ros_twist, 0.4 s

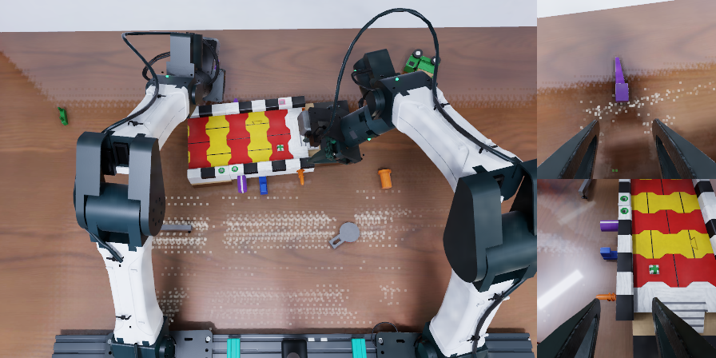R 372 -37 113, -7 70 -71, 99 10 1, 46. L 580 185 57, 64 -10 -76, -16 -99 0, 49. Camera 54 30 794, 35 2 -93, 0 -100 -2

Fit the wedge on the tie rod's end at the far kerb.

right_twist: {linear: {x: 0.000, y: 0.000, z: 0.000}, angular: {x: 0.00, y: 0.00, z: 0.00}}
right_gripper: {position: 0.046}
left_twist: {linear: {x: 0.017, y: -0.001, z: -0.016}, angular: {x: 0.00, y: 0.00, z: 0.01}}
left_gripper: {position: 0.049}
